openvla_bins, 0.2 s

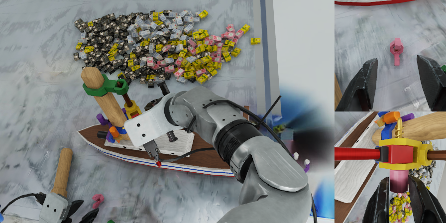R -32 5 686, -46 7 89, -44 -89 -16, 19. L -179 216 765, 53 -35 77, 84 32 -44, 41. Camera 717, -21 -55 -81

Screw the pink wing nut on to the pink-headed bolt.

128 128 128 128 128 128 0 130 126 130 128 128 128 129
